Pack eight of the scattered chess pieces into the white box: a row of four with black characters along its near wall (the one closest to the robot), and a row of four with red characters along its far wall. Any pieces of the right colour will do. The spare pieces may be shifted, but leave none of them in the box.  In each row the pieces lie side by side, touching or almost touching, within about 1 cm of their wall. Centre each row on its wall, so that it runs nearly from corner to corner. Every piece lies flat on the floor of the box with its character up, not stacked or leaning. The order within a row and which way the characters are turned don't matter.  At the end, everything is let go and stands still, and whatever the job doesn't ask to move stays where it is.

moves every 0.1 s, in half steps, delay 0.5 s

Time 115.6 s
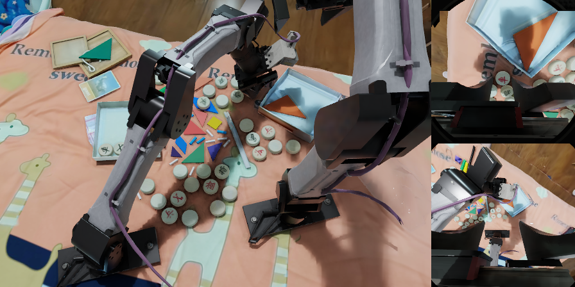C564 R540601363492589545597497522087 L529674379550586500508495400048

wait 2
L502500499500500500460
L500500500498500501460
L499500498498500501465
L500500500500500500465
L500500500500500500465
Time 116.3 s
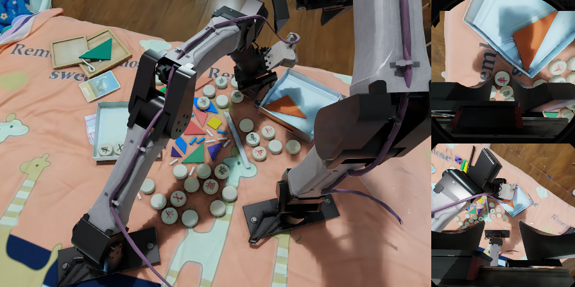C564 R540601363492589545597497522087 L529675379550586500508495400048

L501478502502500499490
L502456503505500497490
L502436503508500495490
L503416505512500493490
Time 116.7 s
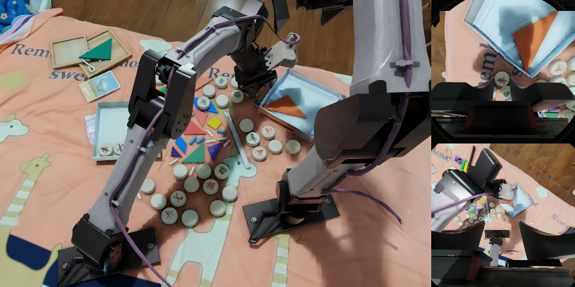C564 R540601363492589545597497522087 L529675379550586500508495400036

L475410497515500498490
L446406493519500500490
L429406495523498500490
L417414503527498502490
L400430506527494505490
L395442506526494507490
L395448502524494508490
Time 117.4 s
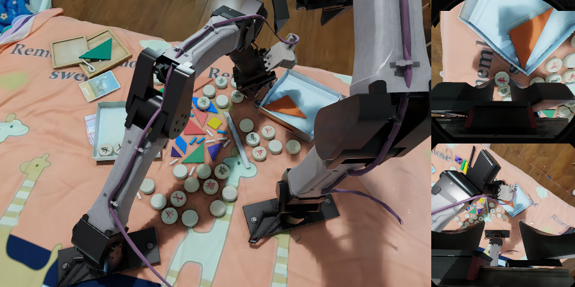C564 R540601363492589545597497522087 L528673376549587498507494400036

L398448503524496508490
L398446503524496508490
L399448504527496509490
L398450503527496509490
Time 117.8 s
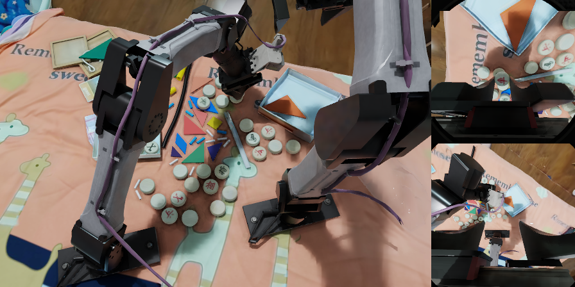C564 R540601363492589545597497522087 L517667372549587504506501400036

L400454502525498510490
L398456500525498510490
L398458500525498510490
L397460498524496511490
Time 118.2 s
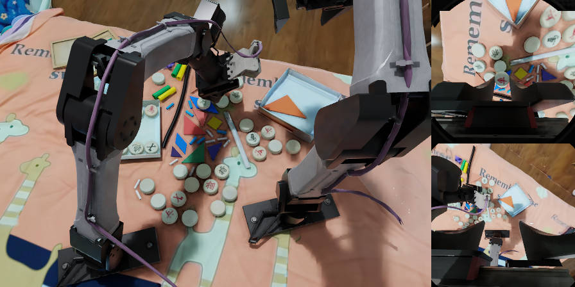C564 R540601363492589545597497522087 L502666369546589509507507400036

L397460498524496511490
L397462498524498511490
L398464495524498511490
L398466495526498512490
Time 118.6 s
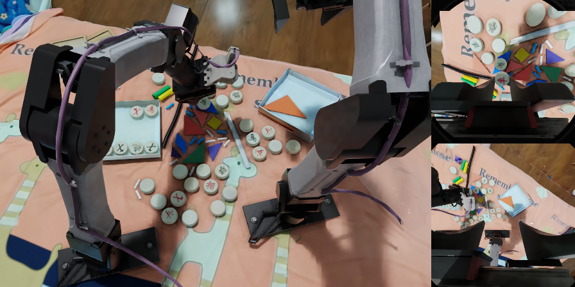C564 R540601363492589545597497522087 L488665366542589516507514401036

L400468494525498513490
L400470492523498514490
L399472493523500514490
L399474490522500512490
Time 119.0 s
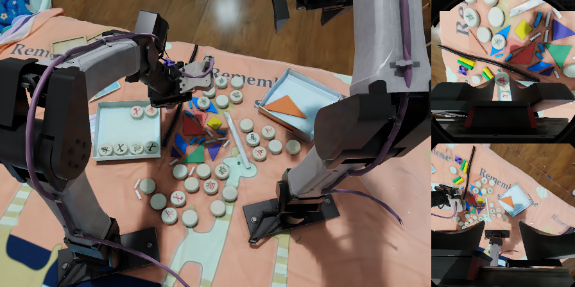C564 R540601363492589545597497522087 L474664363539589521507520402036

L406474493522500512490
L432474498518502510490
L447476498517502508490
L452480499516502507490
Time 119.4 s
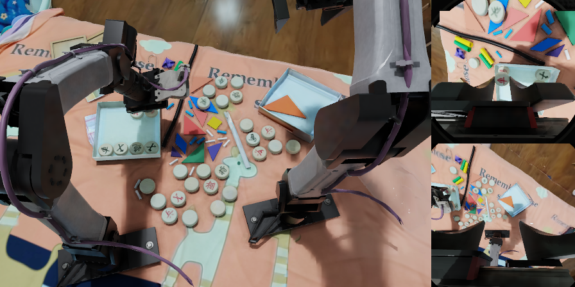C564 R540601363492589545597497522087 L459664360536589529507528404036

L453482496515500505490
L460480499515500505490
L465478501514498503490
L471476502512498504490
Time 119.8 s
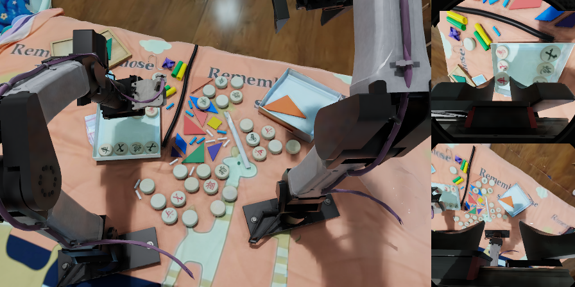C564 R540601363492589545597497522087 L447664358531589534506533406036

L471476502512498504490
L472476501512498504490
L471476502512498504490
L473476503511498503490
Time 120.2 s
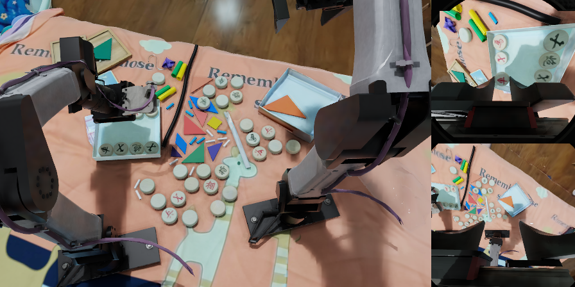C564 R540601363492589545597497522087 L441666356530588536505536407036

L479474504511498503490
L483474503510498501490
L489474505510496501490
L489472505510496501490
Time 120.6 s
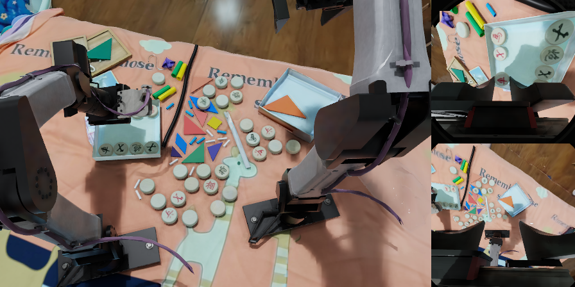C564 R540601363492589545597497522087 L438666356529588537504538408036

L489472505508496502490
L489472505508496502490
L489472505508496502490
L489472505508496502490
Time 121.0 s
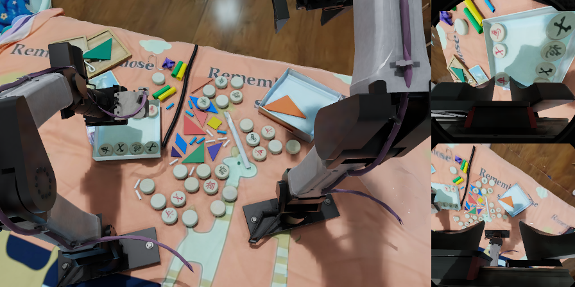C564 R540601363492589545597497522087 L436667355529588538503539408036

L489472505508496502490
L489472505508496502490
L488478503507496500490
L491488501
L496496500
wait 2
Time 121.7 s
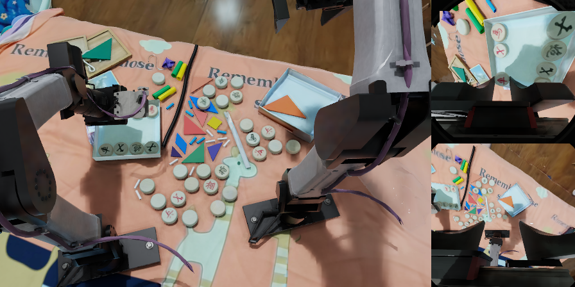C564 R540601363492589545597497522087 L436665356529587540503541409036

L494510501497498499490
L489520502
L487528501494496499490
L488536500492496498490
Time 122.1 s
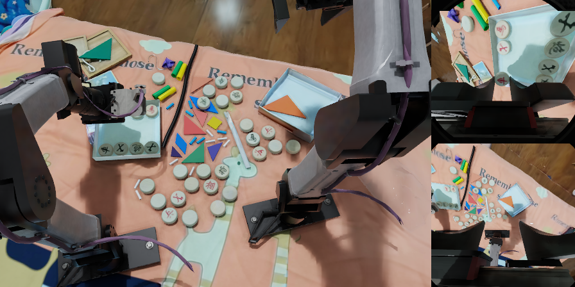C564 R540601363492589545597497522087 L435664356528586542505543410036

L493534497492498498490
L494530499492498498490
L496530498492498498490
L494532499492498498490
L494530499493498500490
L494526499494498499490
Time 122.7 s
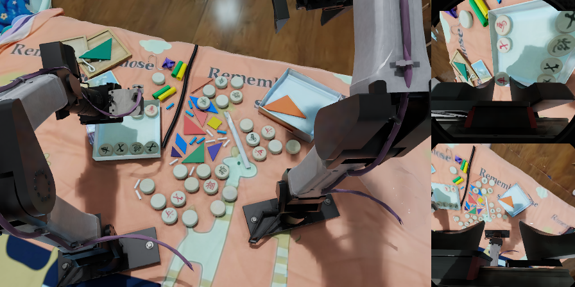C564 R540601363492589545597497522087 L433665357527587542506542410036

L496524498494498499490
L498524497493498500490
L500524496493500500490
L500522496494500499490
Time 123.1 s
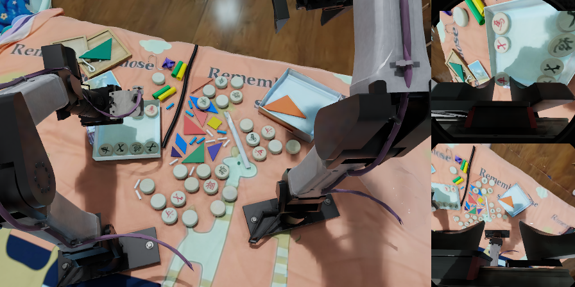C564 R540601363492589545597497522087 L433668356527587541507540409036

L498518497
L498518497
L500518496
L500518496
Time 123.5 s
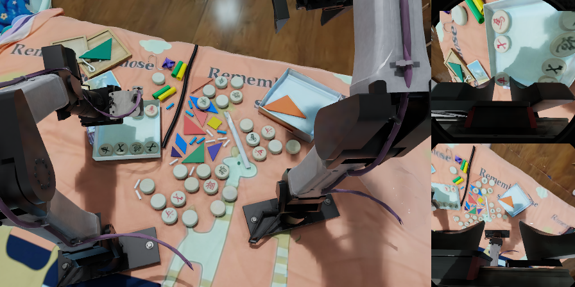C564 R540601363492589545597497522087 L432669357527587540507540409036

L500518496
L500518496
L500518496
L500518496
L501516497
L501510497
L501504497
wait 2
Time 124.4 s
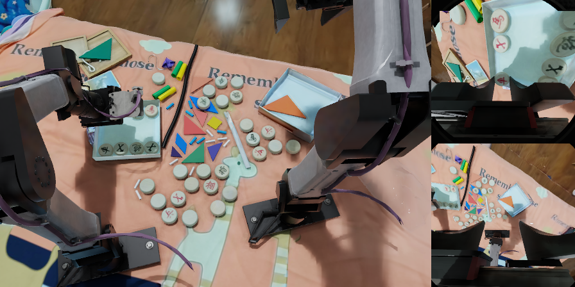C564 R540601363492589545597497522087 L432670357527588540507539408036

L505502504
L510502508503504501490
L513502513503506501490
L513502509
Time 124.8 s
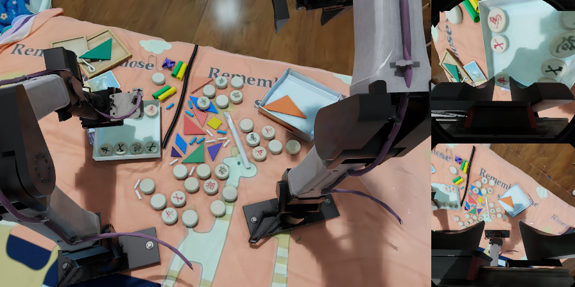C564 R540601363492589545597497522087 L432671356527588539507538408036

L510502508503504501490
L510500512
L511500510
L512502504
L511502503
L512500504
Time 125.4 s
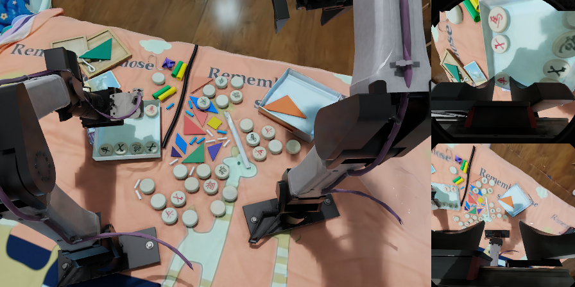C564 R540601363492589545597497522087 L432671357527588540507539408036

L512500504
L512500504
L512500504
L512500504
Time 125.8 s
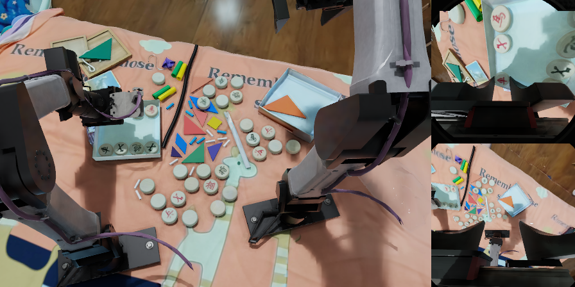C564 R540601363492589545597497522087 L432671358527587541507541409036

L508500502
L504498502
hold
hold
L501498502500500500514
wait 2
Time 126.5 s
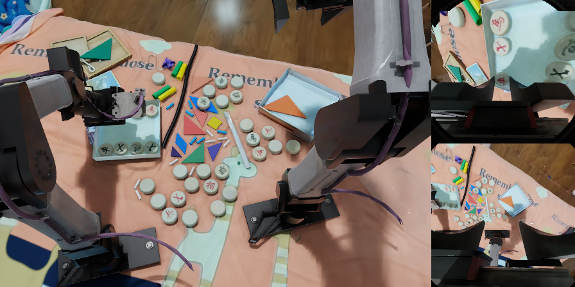C564 R540601363492589545597497522087 L433671358528587540505540409036

L501498502500500500492
L501498502500500500491
L499498503500500500494
hold
hold
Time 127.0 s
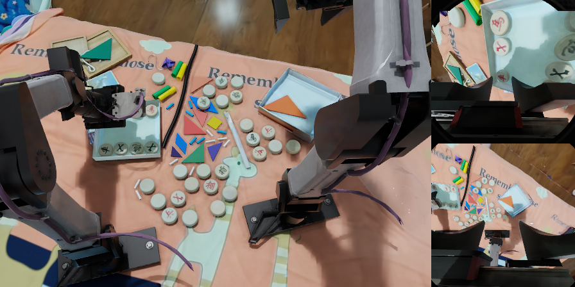C564 R540601363492589545597497522087 L433671358528587540505540409048

hold
L498484501504500500500
L498472501506498501500
L500462496507500503500
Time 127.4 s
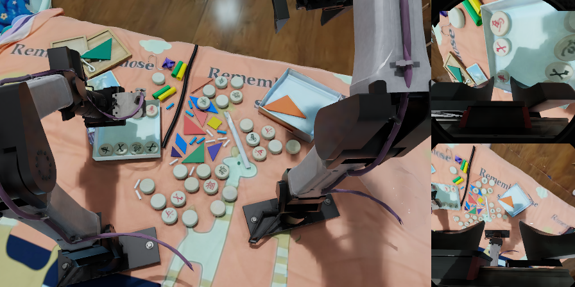C564 R540601363492589545597497522087 L433671358528587540505540409040

L500450493508500502500
L502434492512500504500
L503428489514500503500
L531438493508498502500
L559452496503494501500
L571466496497490499500
L566472496494484499500
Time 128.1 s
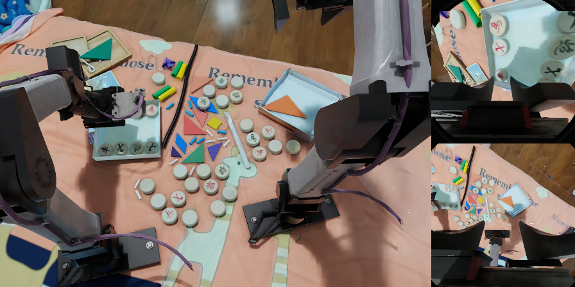C564 R540601363492589545597497522087 L434669356528587540505540408040

L563472498494480499500
L562472501497480499500
L564474500496480500500
L566478499494478499500
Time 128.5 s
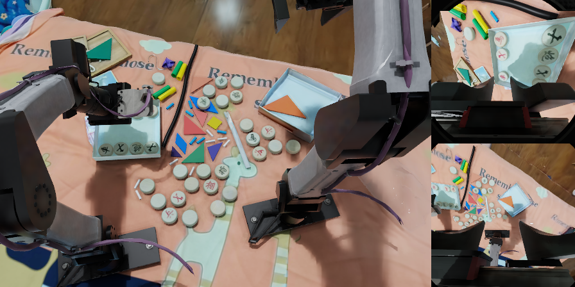C564 R540601363492589545597497522087 L442662355530587540503541409040

L563480503494478499500
L565488502493478500500
L566496499490478499500
L566496499491478501500
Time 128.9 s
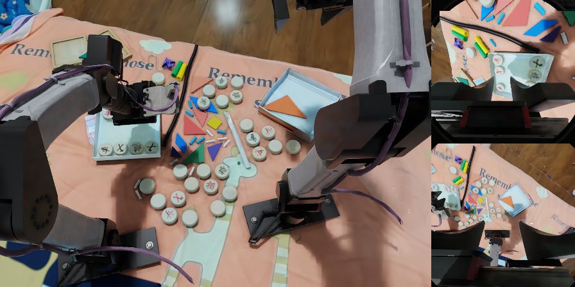C564 R540601363492589545597497522087 L456661353531589535505535406040

L565496502493478500500
L568494502493478500500
L566494504492478498500
L570496503492480498500
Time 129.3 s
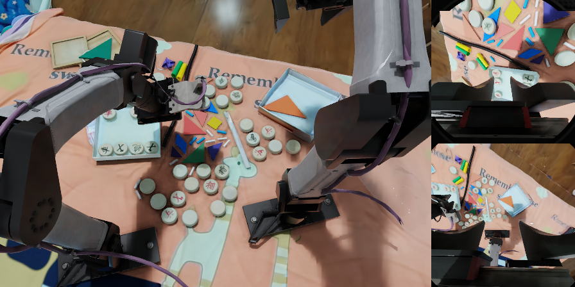C564 R540601363492589545597497522087 L470660352531589532509531405040

L571496505493480497500
L570496503494480499500
L572498502493480500500
L573498504493480500500
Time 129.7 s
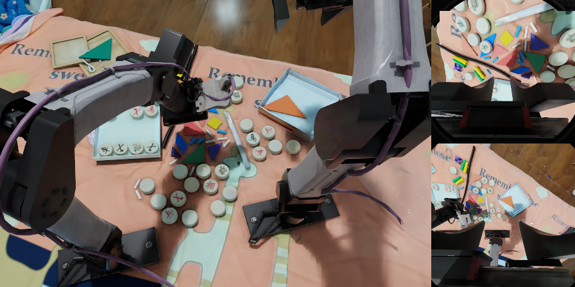C564 R540601363492589545597497522087 L484661350531591527514524404040

L571498505494482499500
L571500505494482499500
L576500504493482497500
L574500505493482497500
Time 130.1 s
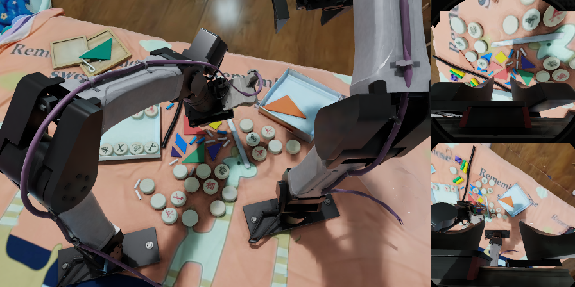C564 R540601363492589545597497522087 L497662349532592523518518403040

L575504503493482497500
L548500505497484499500
L521496508500488500500
L500492512503490501500
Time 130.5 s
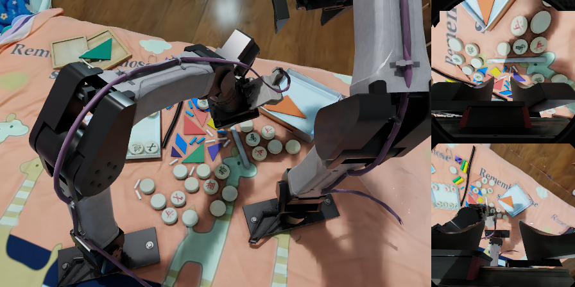C564 R540601363492589545597497522087 L511663348532593519523512403040

L497492514504492502500
L497492514504494502500
L495492515506494501500
L495494515506494501500
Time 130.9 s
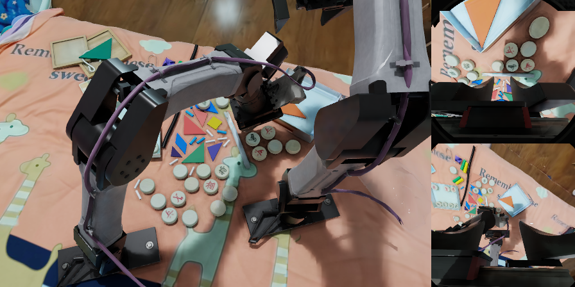C564 R540601363492589545597497522087 L523665347533593516527507404040

L495494515506494501500
L495494515504494502500
L495494515506496501500
L495494515506496501500
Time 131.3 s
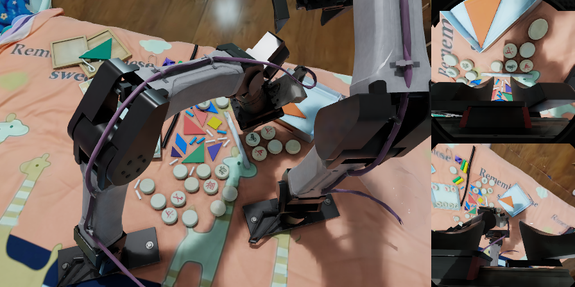C564 R540601363492589545597497522087 L523664347533593515529506404040

L495494515506496501500
L495494515506496501500
L503496501504510502508
L510496486505526504508
L519498474502540503505
L526500462502550503500
L528500461500554500500
L528502461500556500500
L520500476500540500500
L521502477500538500500
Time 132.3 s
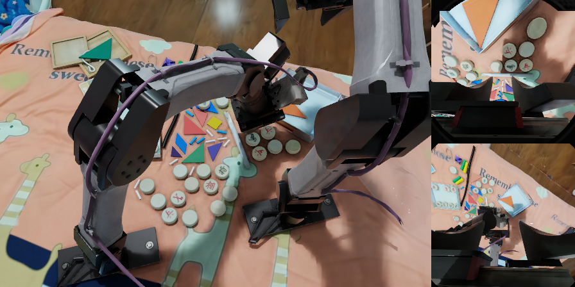C564 R540601363492589545597497522087 L523665346532594514524506403048

L521502480500534500500
L521502480499534498500
L517500485501528497500
L514502489501524497500
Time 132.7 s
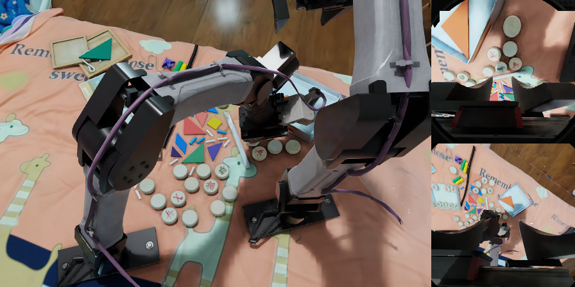C564 R540601363492589545597497522087 L527665339533594505499506400048

L513504487499524498500
L512508485500524500500
L514508484500526500500
L513506487499524498500
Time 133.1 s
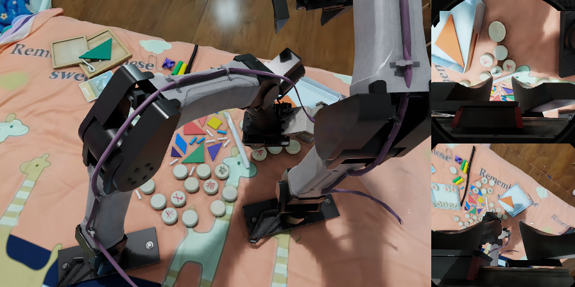C564 R540601363492589545597497522087 L529666336533594499483505402048

L511504491499518498500
L510500496499512498500
L508498497501508497500
L508496497
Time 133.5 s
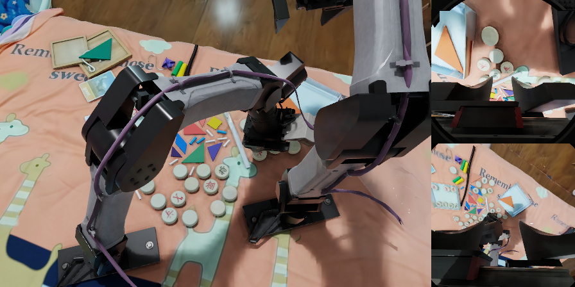C564 R540601363492589545597497522087 L530667334533594495473504404048

L506496499
L506498499
L506498499
L506498499
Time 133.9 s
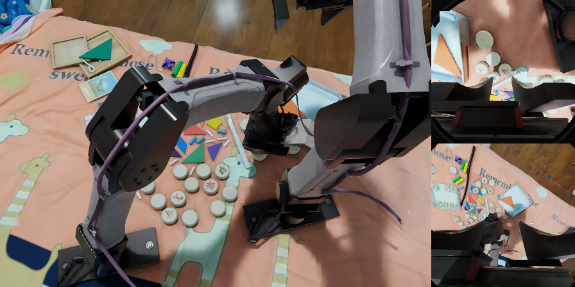C564 R540601363492589545597497522087 L531668332532594492466504406048

L506498499
L506498499
L506498499
L504498500
L504498500
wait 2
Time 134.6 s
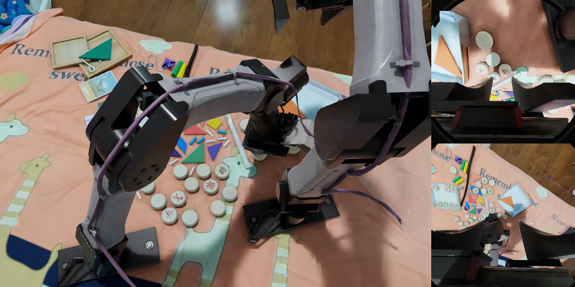C564 R540601363492589545597497522087 L531668332532594492465504406048

hold
hold
hold
hold
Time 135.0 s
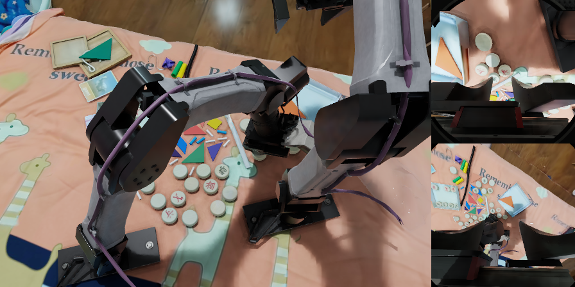C564 R540601363492589545597497522087 L531668332533594491464504407048

L501498497
L503500489496502498500
L502500485494504499500
L499500487
L496500490
L496502493
L494502494
L494502494
L494502494
